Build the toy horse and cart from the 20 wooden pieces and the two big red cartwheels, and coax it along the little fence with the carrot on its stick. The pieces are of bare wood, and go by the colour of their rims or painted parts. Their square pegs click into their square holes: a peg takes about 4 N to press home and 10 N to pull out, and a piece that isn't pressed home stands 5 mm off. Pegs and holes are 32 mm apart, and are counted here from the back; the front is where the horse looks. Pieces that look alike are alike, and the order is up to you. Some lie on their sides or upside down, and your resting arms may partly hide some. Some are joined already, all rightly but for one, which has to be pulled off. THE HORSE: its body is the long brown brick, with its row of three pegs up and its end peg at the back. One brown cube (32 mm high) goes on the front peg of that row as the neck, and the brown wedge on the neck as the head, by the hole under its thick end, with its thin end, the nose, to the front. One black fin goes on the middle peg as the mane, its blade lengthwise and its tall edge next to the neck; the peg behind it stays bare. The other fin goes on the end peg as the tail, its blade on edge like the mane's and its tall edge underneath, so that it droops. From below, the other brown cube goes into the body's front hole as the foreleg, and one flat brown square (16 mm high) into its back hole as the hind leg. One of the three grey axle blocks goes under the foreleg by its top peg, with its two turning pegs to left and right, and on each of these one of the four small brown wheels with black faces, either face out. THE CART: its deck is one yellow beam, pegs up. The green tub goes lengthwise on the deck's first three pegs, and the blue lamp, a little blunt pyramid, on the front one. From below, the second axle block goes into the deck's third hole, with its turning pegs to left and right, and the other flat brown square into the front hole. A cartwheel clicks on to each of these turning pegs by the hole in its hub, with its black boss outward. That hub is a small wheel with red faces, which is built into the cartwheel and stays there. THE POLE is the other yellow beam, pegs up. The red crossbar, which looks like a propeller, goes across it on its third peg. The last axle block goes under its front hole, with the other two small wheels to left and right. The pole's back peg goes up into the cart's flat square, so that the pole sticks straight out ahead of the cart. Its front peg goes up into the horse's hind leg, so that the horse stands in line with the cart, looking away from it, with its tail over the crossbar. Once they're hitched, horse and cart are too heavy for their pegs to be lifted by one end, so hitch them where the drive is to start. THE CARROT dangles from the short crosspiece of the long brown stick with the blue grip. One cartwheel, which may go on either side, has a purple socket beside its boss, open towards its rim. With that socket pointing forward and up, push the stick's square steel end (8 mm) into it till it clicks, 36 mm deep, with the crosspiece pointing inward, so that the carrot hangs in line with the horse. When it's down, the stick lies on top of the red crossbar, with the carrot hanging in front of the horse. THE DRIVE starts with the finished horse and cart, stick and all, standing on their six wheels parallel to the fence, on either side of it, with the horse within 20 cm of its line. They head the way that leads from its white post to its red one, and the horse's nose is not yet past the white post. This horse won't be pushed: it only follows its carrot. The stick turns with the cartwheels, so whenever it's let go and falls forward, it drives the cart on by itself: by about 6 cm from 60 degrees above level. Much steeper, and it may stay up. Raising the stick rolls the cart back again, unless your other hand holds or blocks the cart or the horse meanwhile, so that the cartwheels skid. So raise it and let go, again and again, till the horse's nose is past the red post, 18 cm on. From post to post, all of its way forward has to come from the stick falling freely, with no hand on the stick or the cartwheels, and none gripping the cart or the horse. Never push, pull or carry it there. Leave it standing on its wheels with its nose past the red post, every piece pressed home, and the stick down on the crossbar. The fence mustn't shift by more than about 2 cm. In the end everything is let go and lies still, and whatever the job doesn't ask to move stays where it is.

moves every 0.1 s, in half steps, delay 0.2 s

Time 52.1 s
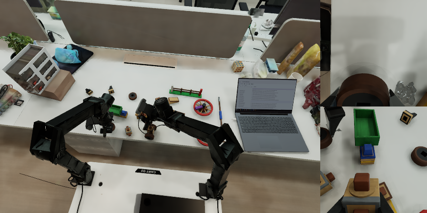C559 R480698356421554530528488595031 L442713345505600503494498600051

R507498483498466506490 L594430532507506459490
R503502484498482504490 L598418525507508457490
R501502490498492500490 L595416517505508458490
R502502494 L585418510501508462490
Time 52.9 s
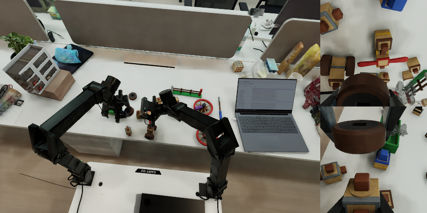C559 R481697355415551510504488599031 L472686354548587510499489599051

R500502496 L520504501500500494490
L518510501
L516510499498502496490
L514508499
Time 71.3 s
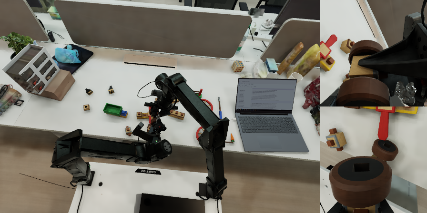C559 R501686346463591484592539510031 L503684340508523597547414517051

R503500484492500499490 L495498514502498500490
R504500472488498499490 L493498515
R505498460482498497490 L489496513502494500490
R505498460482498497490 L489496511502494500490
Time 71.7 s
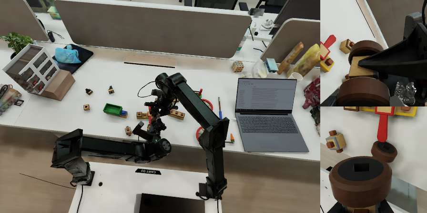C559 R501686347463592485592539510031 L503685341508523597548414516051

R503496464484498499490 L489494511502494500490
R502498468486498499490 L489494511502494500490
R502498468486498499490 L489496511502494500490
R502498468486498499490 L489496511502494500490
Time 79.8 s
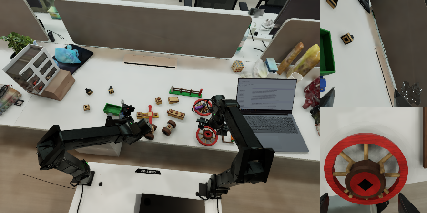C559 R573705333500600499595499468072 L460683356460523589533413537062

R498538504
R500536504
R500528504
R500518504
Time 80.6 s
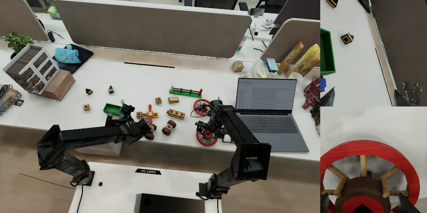C559 R572713333500600500594500467072 L460683356460523589533413537062

R500502500500502500460
R500500500500502500460
R500500500500500500460
R500500500500500500460
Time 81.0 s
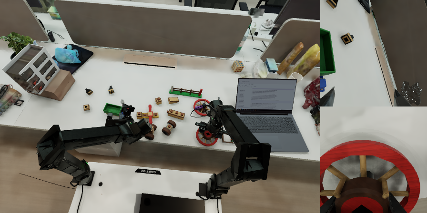C559 R572713333500600500594500467051 L460683356460523589533413537062

R500500500500500500460
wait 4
R500470500 L496508504494500496500
R500440500 L494516506489502493500
R493432511504500504490 L491532511477506482473
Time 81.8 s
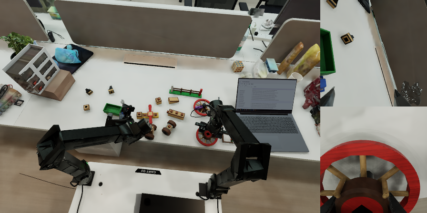C559 R572710333500600500594500466051 L460684356461525589532414539062

R485444519508500505490 L489544515466508474473
R465472547519500515490 L495554514459516463485
R451488574529500520490 L503558512455522455500
R433490601540498529490 L517546507458528449500
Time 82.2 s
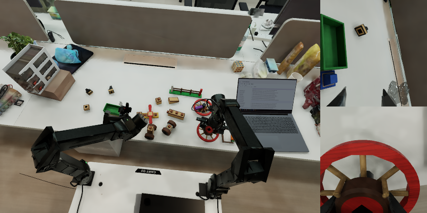C559 R570702337497600505594504467051 L457690359469546583521418553036

R422486616544498533490 L528534502462534446500
R412478618547494537490 L536512498472540444500
R406470617549492539490 L542496493478544443500
R399458609549488541490 L545474487488548445500
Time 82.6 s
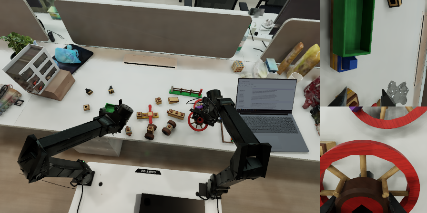C559 R557702355479594527592529472051 L459697360504571570506429571036

R395452602547486543490 L545460483494550444500
R388444590545480547490 L541442477504552446500
R383438580547476549490 L536428469510554445500
R376430563547470549490 L530424466517550453500
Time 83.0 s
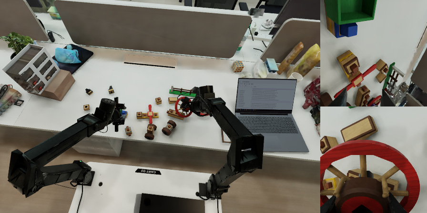C559 R535696375451572549580559494051 L465690356552563557502432573036

R371422551550466551490 L523426462519546459500
R372420527550458551490 L518444471516536471500
R372420507550454551490 L519460479515526479500
R380426476549448549490 L520482493509514487500
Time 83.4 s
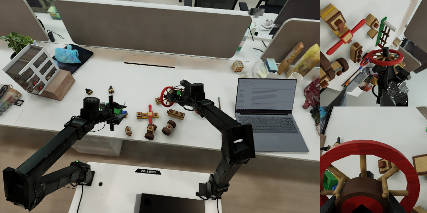C559 R512688382423540549557578526051 L468679351576544547502426567036

R387432454549444547490 L520492503506508494500
R403446427547442541490 L514496505504504496500
R413458408549440537490 L508494501
R435474402544444529490 L506492502
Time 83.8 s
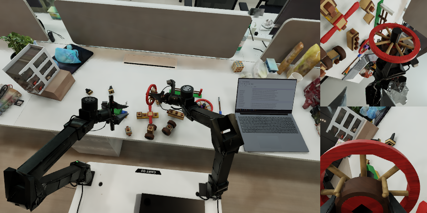C559 R493682375405511529526580555051 L470679351579541544503424565036

R455486403540452525490 L506492500
R475488430531468518490 L504492500
R487488453523480512490 L504494502
R497484480515492507490 L502494500
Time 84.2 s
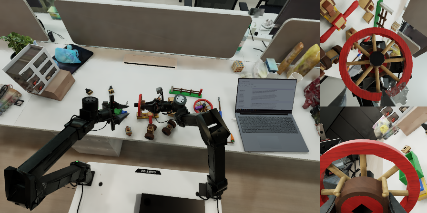C559 R483683357400493497494569572051 L471678351580540545502424565036

R499486492510498505490 L502496500
R500486498508500503490
R500486500506500504490
R500488500506500504490
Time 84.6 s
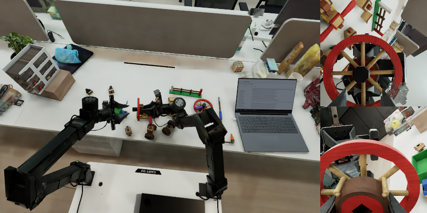C559 R482682354401492493489566575051 L471678351580539545502423564036

R500488500506500504490
R500490500506500502490
R500494500
R500496500
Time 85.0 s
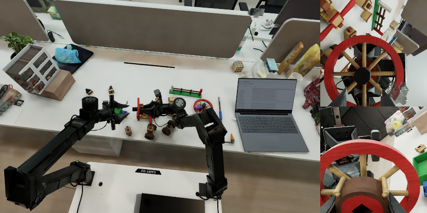C559 R482681354401491493489564576051 L471678351580539545502423564036

R500494500
R500496500
R500496500
hold
hold
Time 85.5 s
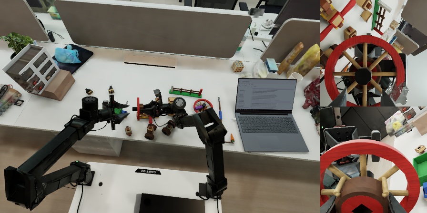C559 R482681354401491493489564576051 L471678351580539545502423564036

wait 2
L510506505
L521512511500500498500
L527516516
L527518520
L523514518
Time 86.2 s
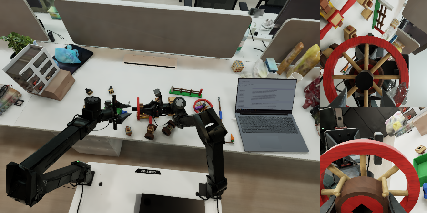C559 R482681354401491493489564576051 L475680352581539543502424565036

L517510515
L509506509
L505502508
L500500506
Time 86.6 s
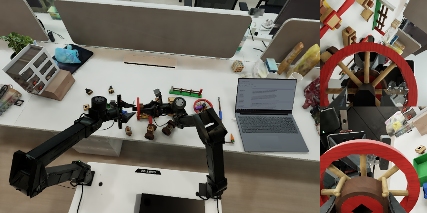C559 R482681354401491493489564576051 L479682355581539543502424564036

L498500502
L496498502500498500465
L496498502500498500465
L498500502500498500480
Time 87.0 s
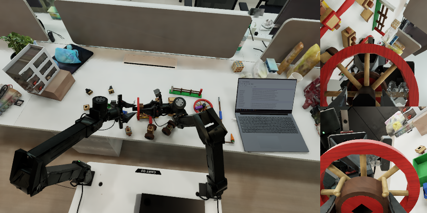C559 R482681354401491493489564576051 L479682355581538544502424564021

L498500502500498500482
L498500502500498500482
L498500502500498500482
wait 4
R502500500500502502514
R502500500500502502511
R500500500500500500508
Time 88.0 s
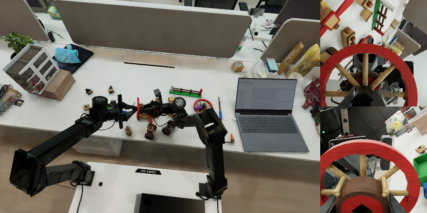C559 R482681354401491493489563576052 L479682355581538544501423564020

R500506500
R500506498
R500506498
R516506499
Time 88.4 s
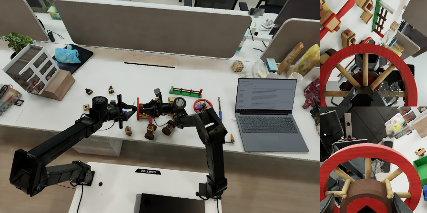C559 R482680355401490493489563577061 L478682355580539545501424565020

R532508502
R541500511498504500500 L503500508504500506490
R539490517500508498500 L503502518507500512490
R528478532499522492500 L501512544512498527490
